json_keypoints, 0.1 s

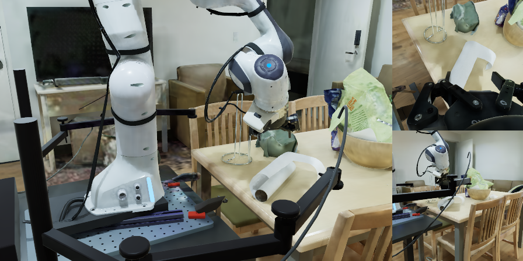R 428 -58 206, 49 47 -73, 80 -57 16, 88. Camera -256 -889 571, 42 85 -31, 90 -44 0
{"arm": {"points": [369.3, -115.1, 294.5, 384.6, -27.4, 197.6, 471.2, -89.3, 215.3]}}

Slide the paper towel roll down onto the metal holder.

{"arm": {"points": [342.9, -116.2, 257.8, 370.2, -26.2, 165.7, 446.1, -102.4, 177.3]}}
